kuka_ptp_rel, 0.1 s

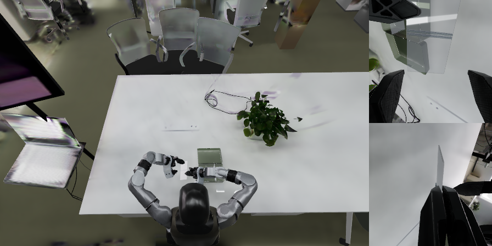R joints -81 -62 82 -20 -21 -14 17, 248 32 144, 17 78 -60, -5 62 79, 1. L joints -107 66 -105 18 16 -58 -14, 298 79 157, 12 -60 -79, 1 80 -60, 66. Camera -89 29 1192, 55 1 -83, 0 -100 -2

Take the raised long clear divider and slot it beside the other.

R: PTP_REL {A1 -1.32, A2 0.22, A3 0.41, A4 1.03, A5 2.06, A6 -0.60, A7 3.09}
R: GRIP(0.0)
L: GRIP(66.7)
